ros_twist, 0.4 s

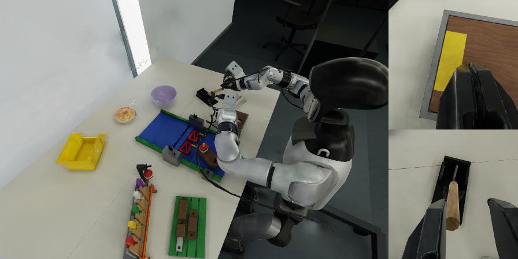R 370 -267 159, 82 -27 -50, -21 -96 17, 29. L 298 -163 93, 13 -76 -64, -98 -18 2, 0. Camera 143 435 701, 31 -56 -77, -88 -48 0

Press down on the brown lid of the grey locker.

right_twist: {linear: {x: -0.046, y: 0.000, z: -0.004}, angular: {x: -0.48, y: -0.03, z: 0.52}}
right_gripper: {position: 0.030}
left_twist: {linear: {x: 0.028, y: -0.020, z: -0.056}, angular: {x: 0.00, y: 0.00, z: 0.00}}
left_gripper: {position: 0.000}
